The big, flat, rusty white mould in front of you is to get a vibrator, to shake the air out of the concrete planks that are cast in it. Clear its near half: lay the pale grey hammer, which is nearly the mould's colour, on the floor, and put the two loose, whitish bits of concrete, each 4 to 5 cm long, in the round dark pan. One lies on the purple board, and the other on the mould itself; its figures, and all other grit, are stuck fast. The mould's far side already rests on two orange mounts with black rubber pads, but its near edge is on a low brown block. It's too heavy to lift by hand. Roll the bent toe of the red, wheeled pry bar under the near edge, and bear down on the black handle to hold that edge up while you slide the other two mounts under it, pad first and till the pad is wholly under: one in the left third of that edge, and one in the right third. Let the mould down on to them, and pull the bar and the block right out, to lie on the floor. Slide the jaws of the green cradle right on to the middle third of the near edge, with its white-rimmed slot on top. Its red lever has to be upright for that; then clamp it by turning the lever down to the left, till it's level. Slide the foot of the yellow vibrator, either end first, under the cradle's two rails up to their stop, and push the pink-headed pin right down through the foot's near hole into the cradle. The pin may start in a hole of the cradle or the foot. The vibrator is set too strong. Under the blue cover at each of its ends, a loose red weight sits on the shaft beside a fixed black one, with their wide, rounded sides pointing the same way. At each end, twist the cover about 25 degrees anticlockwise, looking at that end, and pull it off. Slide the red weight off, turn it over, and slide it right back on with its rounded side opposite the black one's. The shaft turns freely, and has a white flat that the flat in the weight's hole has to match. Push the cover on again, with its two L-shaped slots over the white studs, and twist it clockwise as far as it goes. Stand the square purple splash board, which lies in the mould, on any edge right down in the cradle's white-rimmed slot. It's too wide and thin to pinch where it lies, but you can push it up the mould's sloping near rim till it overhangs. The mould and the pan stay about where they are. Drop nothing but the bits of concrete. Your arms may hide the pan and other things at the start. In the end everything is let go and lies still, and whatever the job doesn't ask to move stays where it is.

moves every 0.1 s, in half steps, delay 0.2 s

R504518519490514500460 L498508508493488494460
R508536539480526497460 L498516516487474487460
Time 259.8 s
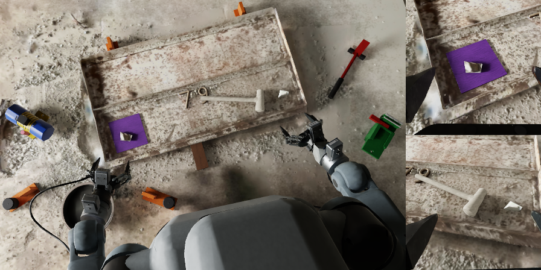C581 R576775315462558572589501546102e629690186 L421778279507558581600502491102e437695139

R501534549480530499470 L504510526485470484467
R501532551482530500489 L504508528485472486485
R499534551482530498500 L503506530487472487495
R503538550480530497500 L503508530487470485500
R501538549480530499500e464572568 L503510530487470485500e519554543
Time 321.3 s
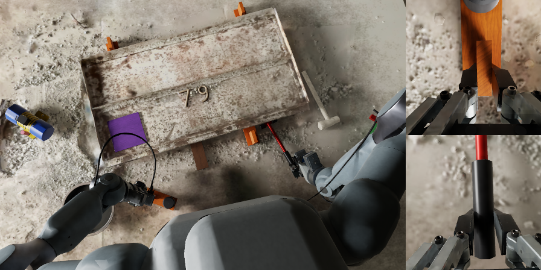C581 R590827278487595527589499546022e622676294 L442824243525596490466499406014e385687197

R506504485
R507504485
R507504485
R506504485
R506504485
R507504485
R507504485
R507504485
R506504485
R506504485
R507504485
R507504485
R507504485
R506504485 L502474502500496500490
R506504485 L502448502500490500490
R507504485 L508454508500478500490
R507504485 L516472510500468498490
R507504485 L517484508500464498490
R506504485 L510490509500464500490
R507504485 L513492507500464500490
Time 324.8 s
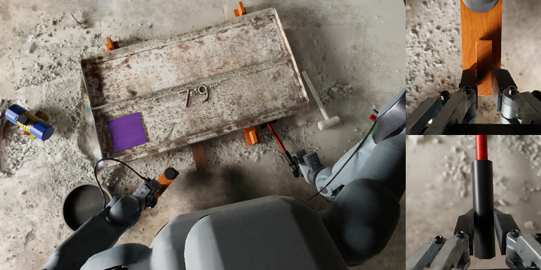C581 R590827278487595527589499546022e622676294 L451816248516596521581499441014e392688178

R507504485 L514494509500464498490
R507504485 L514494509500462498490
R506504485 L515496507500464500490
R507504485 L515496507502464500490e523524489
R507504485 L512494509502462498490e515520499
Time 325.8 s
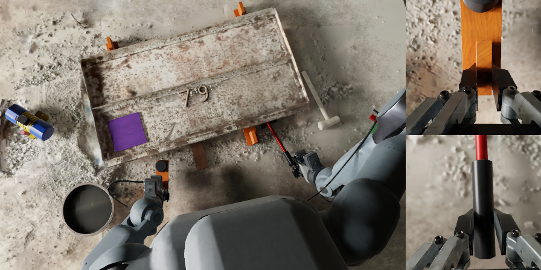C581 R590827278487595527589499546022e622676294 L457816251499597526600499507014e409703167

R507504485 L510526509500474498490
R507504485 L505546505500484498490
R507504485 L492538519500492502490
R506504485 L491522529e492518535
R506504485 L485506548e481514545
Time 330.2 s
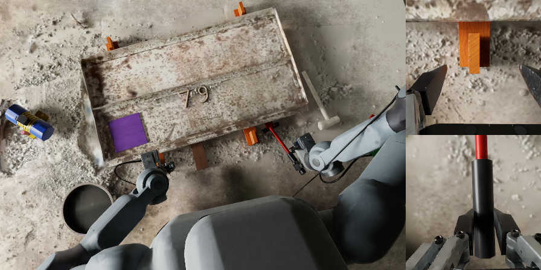C581 R591813275505600496588498547022e624656298 L458812272496597523596497528079e405712190

R522496458e531502472 L552496516497502493500
R534500432 L550498516495502493500
R532500431 L550498516495502493500e513518534
R531500435505502503490 L547498517495500493500e510514539
R532500433513502507490 L546498515495500493500
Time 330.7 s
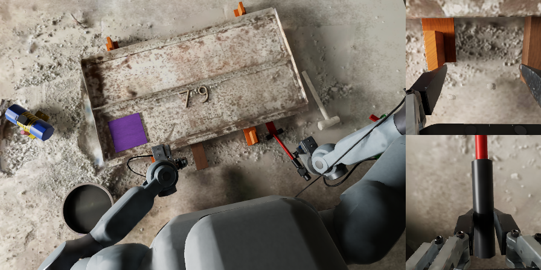C581 R596811266506600494588498548022e628656294 L471811276503598520596492527079e409717197

R530512433520502513490e548530441 L547496517497502493500
R526522440527502516490e540550441 L548498515497502493500
R524542458526502512490 L550498516495502493500e513514540
R516556475523500509490 L544498512495502495500e509508543
R507542489515500507490 L526498512
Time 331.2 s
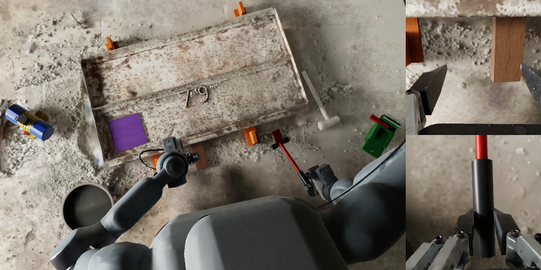C581 R601815254494599515588498547022e635664283 L484810279510598516595486527079e413722204

R510534490511500505490e512540466 L519500506498500498500
R505534495513500507490e516540458 L518500504
R512534494511502505490 L517498506498500498500e494496525
R511528496509500504490 L516498504e487492528
R502518498507498504490e513518468 L505498505
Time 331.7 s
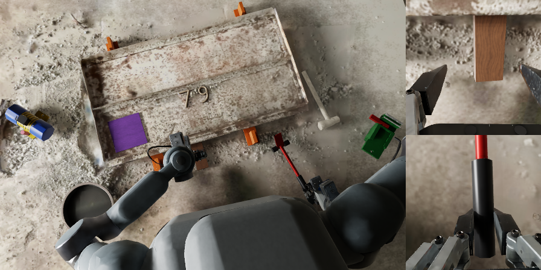C581 R602824252487596527589499546022e636677278 L490810281512598514595485528079e415723210

R504516499e521506464 L506500501498502498500
R511514498 L508500502
R506514501 L505498503
R504514499 L508496502e492494517
R500514500e512508474 L508498502e489492520
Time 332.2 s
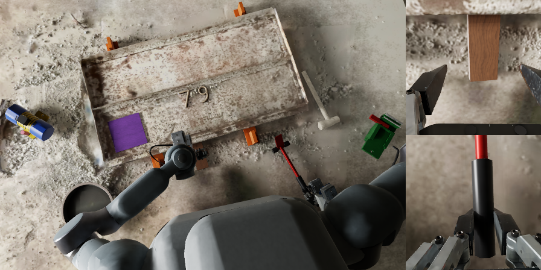C581 R602828252486594530588499547022e637682273 L491810282513598514595484527079e414722214

R502512498e515502469 L503498503
R508504500
R506502499
R504500499
R504500499
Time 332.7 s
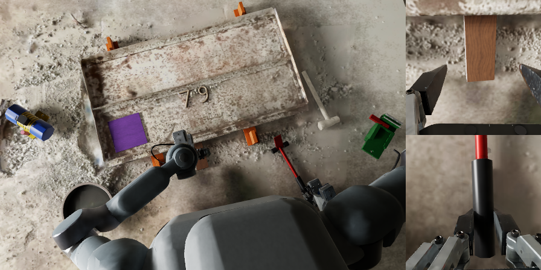C581 R602830252485594530588499547022e638683270 L492810283513598514595484527079e413721216

R504500499
R504500499
R504500499
R504500499
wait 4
R500500500502500500524 L507520506492500506506
R500500500502500500524 L512538511485500513506
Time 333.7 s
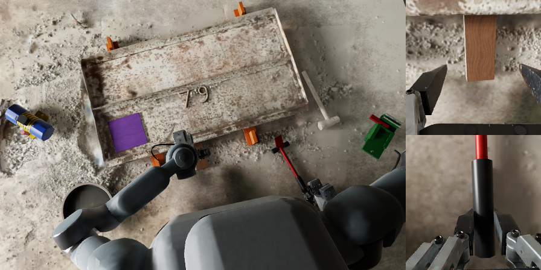C581 R602830252486594530588499547022e639683269 L492810283513598514595484527079e415722218

R500500500500500500520 L511548513484500515500
R498500502500500500506e510496484 L502552511486500515500
R504474493e527470473 L501552506490500510500e526504547
R510446482 L501552504494498507500e515498540
R518440492497500497500 L493542505499500506500
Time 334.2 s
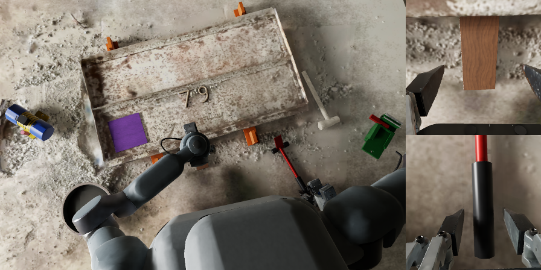C581 R602828252485594531588498548045e641679267 L496820284503600502596496528084e424727226

R517446514495498497500 L498532500
R520466546493496494500 L496526499
R522482558492496492500e520442474 L498522500
R522488573494496492500e516454475 L500518498e499496514
R524490573493496494500 L500518498e499494514
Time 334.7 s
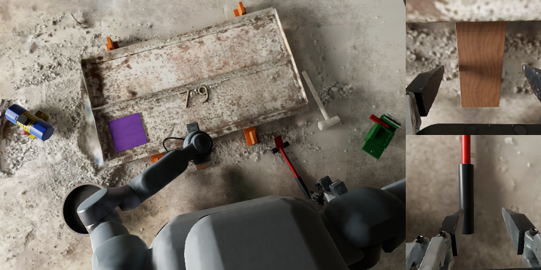C581 R609818256489596524586497551045e648664261 L495828285501600502596499528084e426727231

R526490574494494492500 L496514501
R530490575494494490500 L496512501
R529490572494496492500 L500508500
R529492572494496492500 L500506500
R531492573494494492500
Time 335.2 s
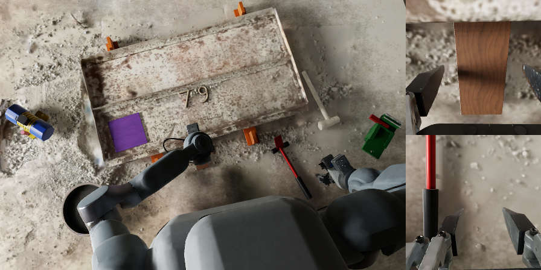C581 R616816272495599516583496556045e650656257 L494831285501600501596499528084e426726232

R530490575494494492500
R532490575494494490500 Le497494512
R531492573494494490500 Le495494513
R529492572494494492500
R533490571492492492500
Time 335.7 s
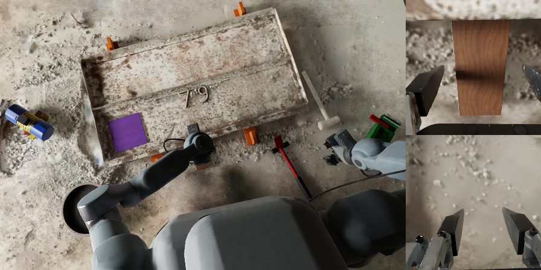C581 R624814288502600507579494561045e650655259 L495831285501600501596499528084e426726233

R537490570492492490500
R537490570492494490500
R541490565490492490500e488518524
R544488566491490488500e487520528
R548490558489492487500
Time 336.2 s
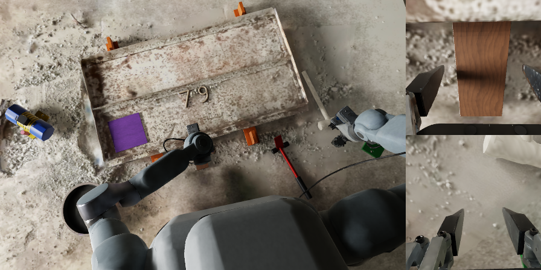C581 R633812304510599498573494568045e647658265 L495832285501600501596499528084e425725234

R549488554487492487500 Le495494513
R555486554489492485500 Le495492513
R558486550487490485500
R560486544485490486500
R559484546487490485500
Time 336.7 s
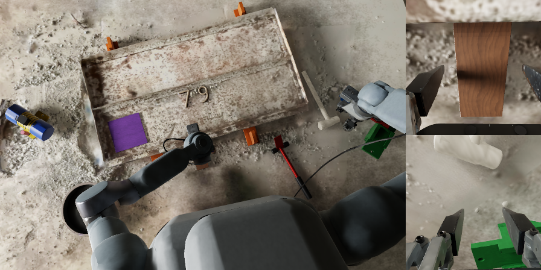C581 R646809315522597487566495575045e642661274 L495832285501600501596499528084e425724235

R560486542489492485500
R547488535491492488500e462504551
R540490530492494490500e465502545
R525492518495496495500
R521494517497496495500 Le495494511
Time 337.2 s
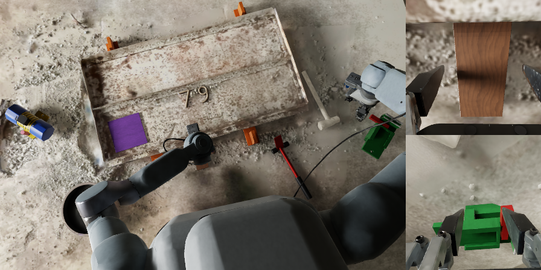C581 R658806324533592479560497580045e634664285 L495832285501600501596499528084e425724236

R519494517495496495500 Le495492513
R514496518495496495500
R515496514
R512498509497498497500e479498522
R513498507497498495500e476496525
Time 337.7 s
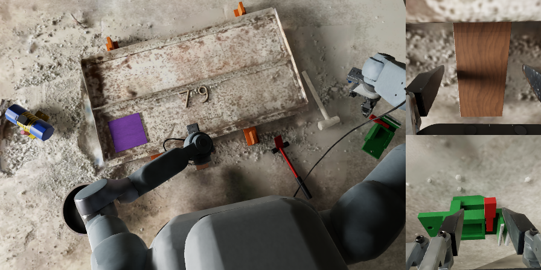C581 R663805327537590476558498582045e630665290 L495832285501600501596499528084e424723237

R511494515497496495500
R513494513
R508496512498498498500
R503500505
Le498496510
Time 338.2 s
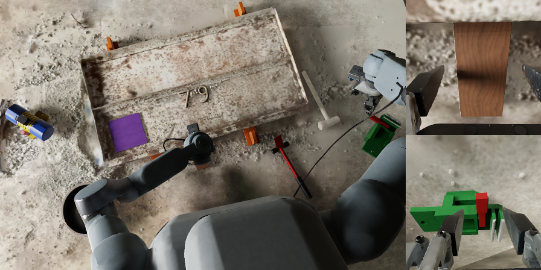C581 R666804329540588475556498583045e626665294 L495832285501600501596499528084e424723237

Le498496510
hold
hold
hold
hold
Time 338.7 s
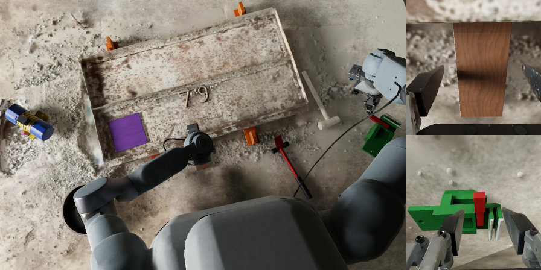C581 R666804329540588474556498583045e624667295 L495832285501600501596499528084e424723238

hold
R506510493494500490495 L500500500500500500460
R513520489486500478495 L500500500500500500460
R518532484486500480500 L500500500500500500460
R526534483491500486500 L500500500500500500460
R528520486496500491500 L500500500500500500460
R518518492 L500500500500500500460
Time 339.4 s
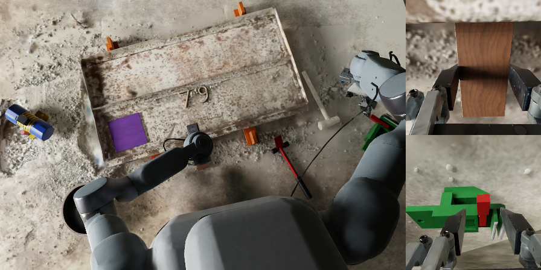C581 R669810326551580467556499583041e617675299 L495832285501600501596499528050e424723238

R515518495e483522502 L500500500500500500460
R514518493e483522502
R517512498 Le497494512
R511508496 Le497494512
R505508497
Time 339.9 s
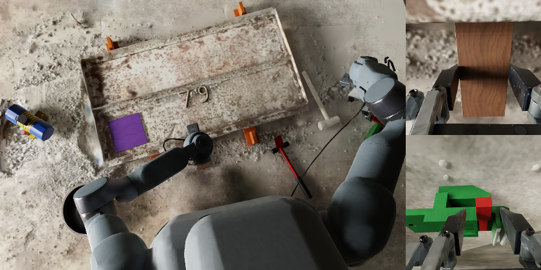C581 R673815324552579467556498583041e613682299 L495832285501600501596499528050e424723238

R505510497
R503510497
R503508497
R502508498
R502506498
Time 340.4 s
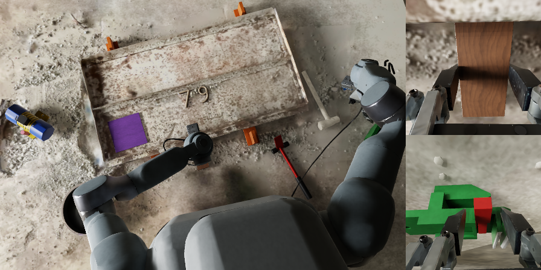C581 R674817323552579467555498583041e612685298 L495832285501600501596499528050e423722239

R500504500e488506506
Re488504506
R505496505
R503498507
R501498506
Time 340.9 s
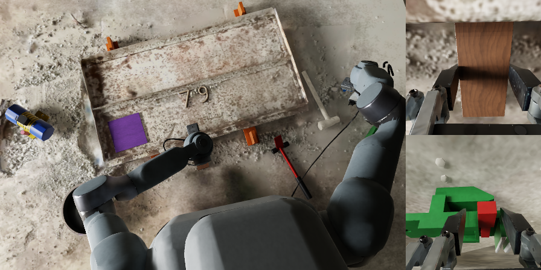C581 R674818322552579467556499583041e611686298 L495832285501600501596499528050e423722239

hold
hold
hold
R498500502500500500460 L507496479
R498500502500500500460 L514494456
R500500500500500500473 L523494437
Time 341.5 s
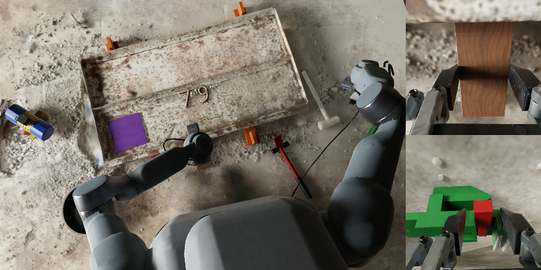C581 R675818322552579467556498583028e611686298 L494831284500600502596499529050e423722238

R500500500500500500483 L526496432
R500500500500500500483 L523496434
R500500500500500500483 L524496432
L523496434
L524496432
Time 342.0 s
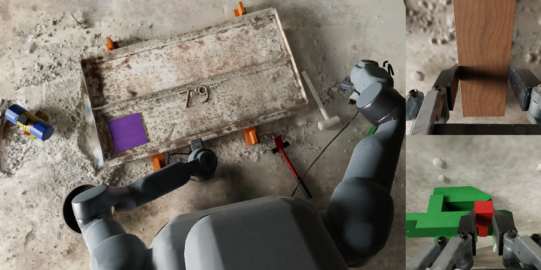C581 R674818322552579467556498583018e611686298 L499831269500600502596499529050e421723232

L502496437
Re490500508 L482496445
Re488500508 L483498467
L486496478
L481494485
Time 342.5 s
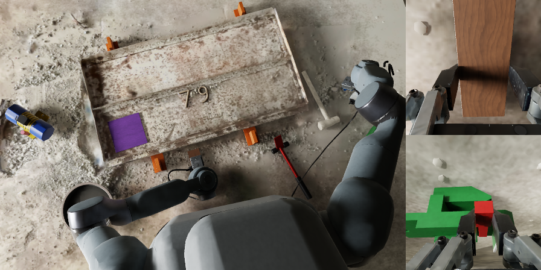C581 R674818322552579467556498583018e610686299 L497831255500600501596500528050e417723225

L473498484
L483496486
L492496490
L494498492
L495500493
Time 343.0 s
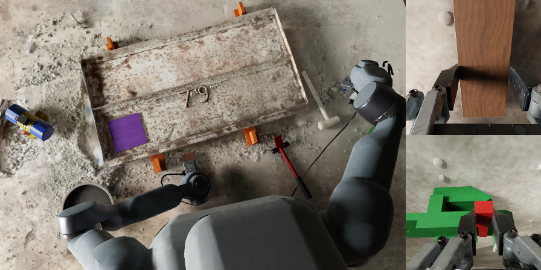C581 R674818322552579467556498583018e609686299 L491831252500600501596500528050e413720222

L492502492
L494502492
Re490500506 L494502492
Re488500508 L494502492
L497500493
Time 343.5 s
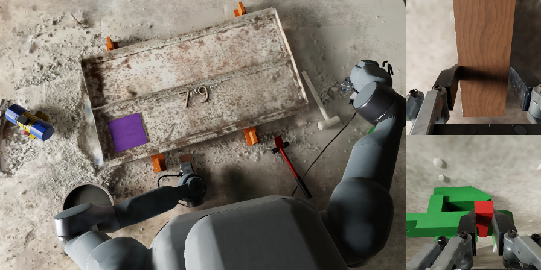C581 R675818322552579467556498583018e609686299 L489831251500600501596499529050e411719221

L499500494
L501500496
L503500497
L503500497
L501500496
L503500497
L503500497
L501500496
L503500497
L503500497
L503500497
L503500497
R500494500506500510490 L503500497
R500490500511500517490 L501500496
R501488496514502522490
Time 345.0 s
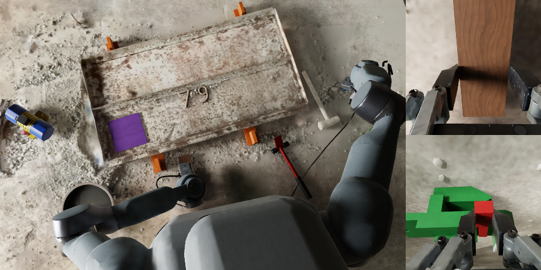C581 R674817323551580468555498584018e610683300 L488831251501600501596499528050e410719221

R498490491512502521490
R498490491512502519490
R498490489512502519490
R500490490512502521490
R500490490512502521490
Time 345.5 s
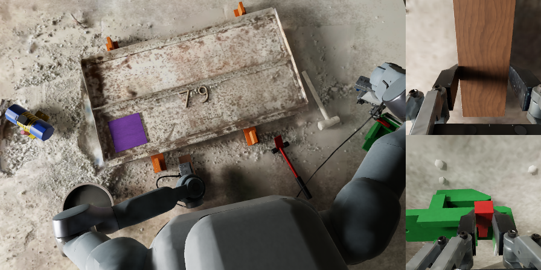C581 R675814323535591479556497583018e622670296 L488831251501600501596499528050e410719221

R502490490512500519490
R502490490512500519490
R502490490512502521490
R504490491512502521490
R506490491514502520490
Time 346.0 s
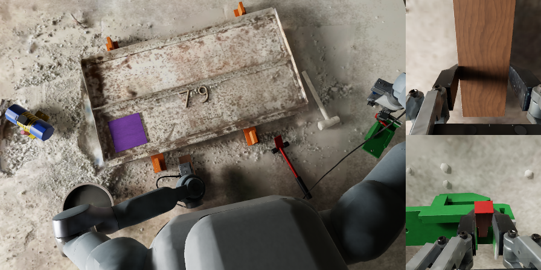C581 R675811322518598490556498583018e631663289 L488831251501600501596499528050e410719220

R509490490514502520490
R509492490512502519490
R510492490512502519490
R510492490512500519490
R510492490512500519490
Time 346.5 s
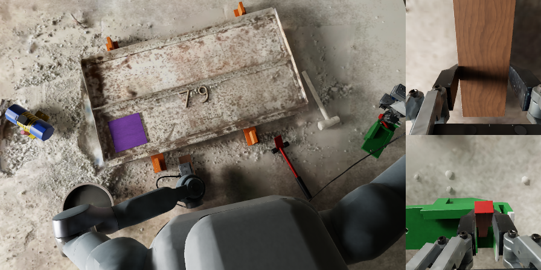C581 R676808321499600503556498583018e638663281 L488831250501600501596499528050e410719220

R511492488512502519490
R513492489512502517490
R513496489506500510490
R512500491
R507500495
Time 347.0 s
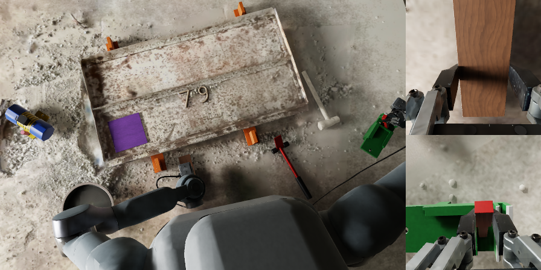C581 R677806320483598513557499582018e640667277 L488831250501600501596499528050e410719220

R505500497
R505500497
R505500497
R505500497
R505500497
R503500497
R503500497
R503500497
R503500497
R503500497
R503500497500500498514
R503500497500500498513
R498500498500502500511
hold
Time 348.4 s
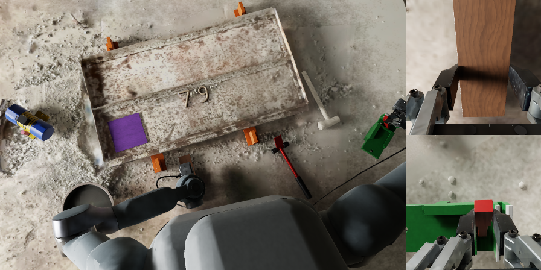C581 R678806320484598513556498583027e640668276 L488831250501600501596499528050e410719220

hold
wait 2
R500500500490500490500
R502500498483500476500
R490498508483498474500
R483500504483498478500
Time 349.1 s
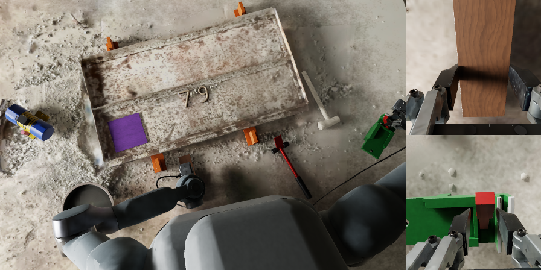C581 R681806319495600506557498582030e639665278 L488831250501600501596499528050e410719220

R485502503481500475500
R487502505482498473500
R489500504481498475500
R491500502479498475500
R495500503480498473500
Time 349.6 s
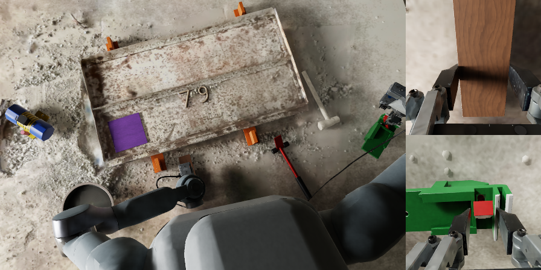C581 R680807319519598489557498582030e634660286 L488831250501600501596499528050e410719220

R495502503482498473500e460524538
R498502498480498471500e457532537
R498502500480500471500
R495502505489498485500
hold
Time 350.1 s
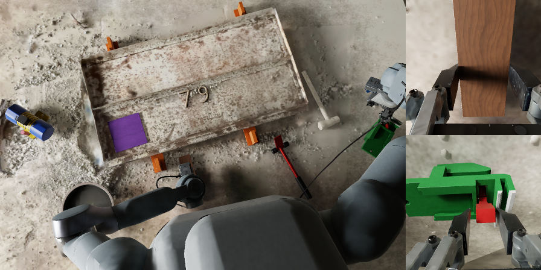C581 R679807319544586472556498583030e625664295 L488831250501600501596499528050e410719220

R509498496
hold
hold
hold
hold
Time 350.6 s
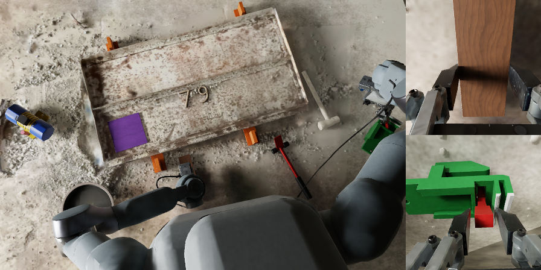C581 R679807319545585471556498583030e622667298 L488831250501600501596499528050e410719220

hold
hold
hold
R498500500500500500470
R498500500500500500470
R500500500500500500482
R500500500500500500483
R498500500500500500483
R498500500500500500483
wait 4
R502498498506500510490
R505496495511500517490
R508496494514502520490
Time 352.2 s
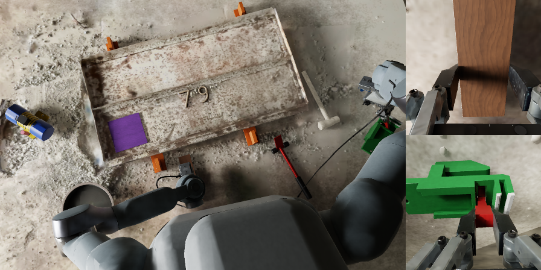C581 R680807319543586473555498583018e624665296 L488831250501600501596499528050e410719220

R505496495514500520490
R506496493514500522490
R506498493514500522490
R507498495514500520490
R506498493514500520490
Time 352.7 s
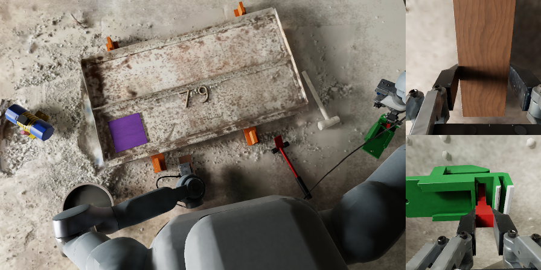C581 R682805318527595484556498583018e633659287 L488831250501600501596499528050e410719220

R506498493514500520490
R508498494514500522490
R508500494514502522490
R510500494514502520490
R510500494514500520490
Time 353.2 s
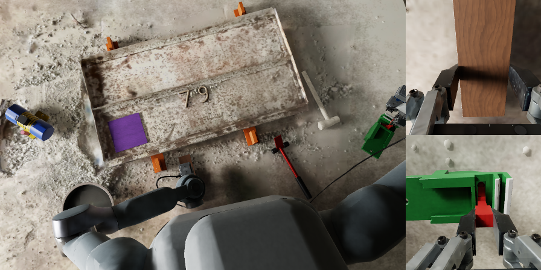C581 R684804316508600496556498583018e640659279 L488831250501600501596499528050e410719220

R510502494514500520490
R510502494512500519490
R510502494512500517490
R511502496511498515490
R512502494511498515490
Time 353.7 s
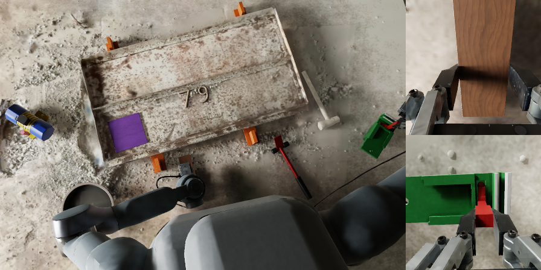C581 R686804314490599509557498582018e641665274 L488831250501600501596499528050e410719220

R506504499506498508490
R504504501
R499504504
R500504502
R500504502
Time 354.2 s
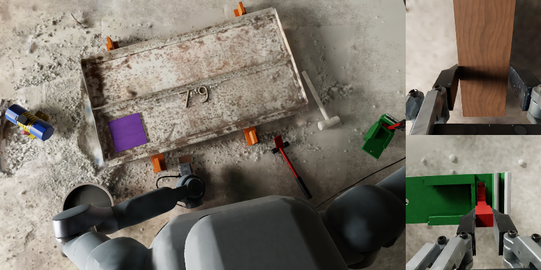C581 R687803313483598513557499582018e641671273 L488831250501600501596499528050e410719220

R500504502
R500504502
R500504502
R500504502
R500504502
R500504502
R500504502
R500504502
R495484523 L500500500500500500526
R490462545 L500500500500500500526
R492452554 L500500500500500500522
R491460555 L500500500500500500507
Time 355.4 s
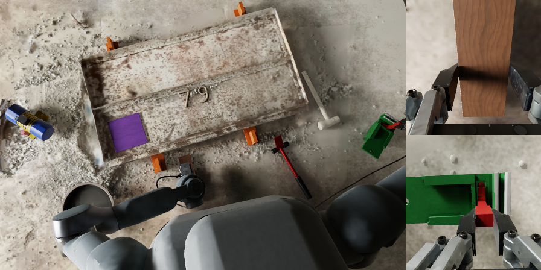C581 R685801317484598512556499583018e641669274 L488831250501600501596499528068e410719220

R486466560
R484468570
R472470568502496500490 L498470502
R464470559502494498490 L495440503
R456472556502494498490e504468501 L499428512
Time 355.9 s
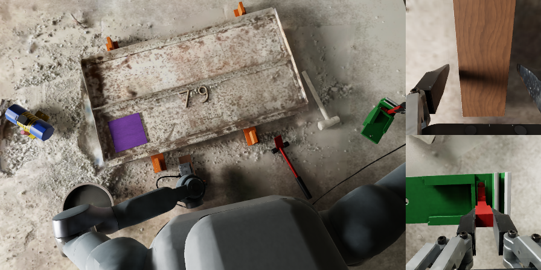C581 R681792331484598512556499583018e640663277 L488830249500600500596500528074e409718220

R443476542504490501490e510464490 L477446521504496499500
R432480536505488503490 L453464526506492501500
R426484528503488503490 L442474530507490504500
R425488522502488500490 L446480531507492504500
R424488518504486501490 L439484531507492504500
